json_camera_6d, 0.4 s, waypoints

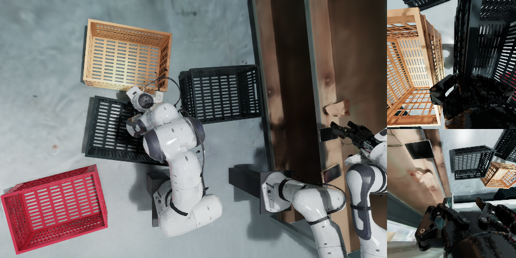R 633 -26 1223, -26 -51 82, -96 4 -29, 88. L -314 -137 1587, -30 -3 95, -14 99 -1, 15. Camera 1901, 30 3 -95
{"right": {"position": [0.633, -0.026, 1.223], "rotation": [-0.114, 0.861, 0.495, -0.958, 0.037, -0.286], "gripper": 0.088}, "left": {"position": [-0.314, -0.137, 1.587], "rotation": [0.946, 0.132, 0.297, -0.135, 0.991, -0.011], "gripper": 0.015}}

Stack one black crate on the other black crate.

{"right": {"position": [0.633, -0.026, 1.223], "rotation": [-0.114, 0.861, 0.495, -0.958, 0.037, -0.286], "gripper": 0.088}, "left": {"position": [-0.308, -0.136, 1.567], "rotation": [0.945, 0.135, 0.299, -0.136, 0.991, -0.018], "gripper": 0.000}}
